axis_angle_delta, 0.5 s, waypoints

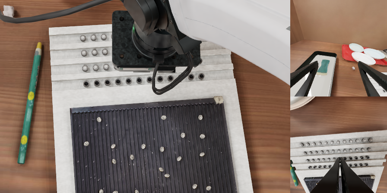R 298 -46 37, 13 1 -99, 3 -100 0, 5. L 243 265 178, 100 5 -9, 6 -99 11, 95. Camera 4 8 730, 33 -7 -94, 1 -100 7

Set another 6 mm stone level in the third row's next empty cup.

right position: 0.2 0.1 0.0; rotation: 0.69 -0.24 0.69 0.2; gripper: 0.3
left rotation: 0.27 -0.96 -0.05 0.1
